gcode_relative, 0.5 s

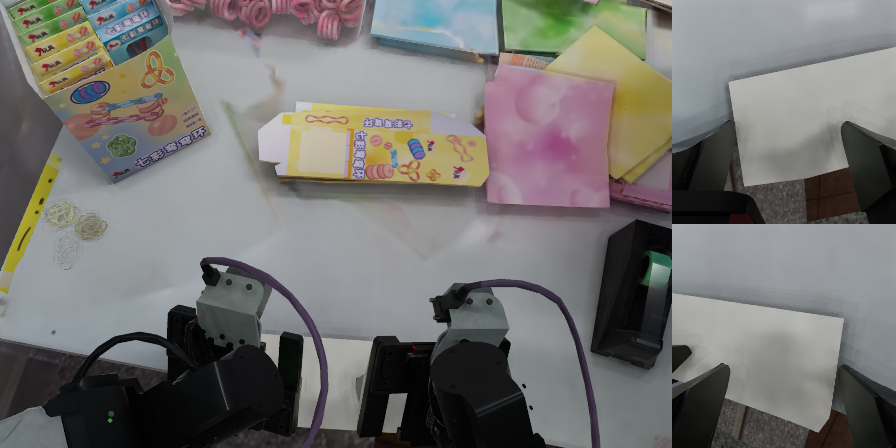R 266 -57 41, 54 46 -71, 34 -89 -31, 87. L 235 97 26, 64 -13 -76, 1 -99 17, 87. Camera 157 -16 697, 37 11 -92, 28 -96 0

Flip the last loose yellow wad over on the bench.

T1 G91 G1 X-1.1 Y-9.2 Z1.7 A0.1 B-0.1 C0.4 S87.0
T2 G91 G1 X-3.8 Y11.0 Z0.4 A0.1 B0.1 C-0.4 S87.0
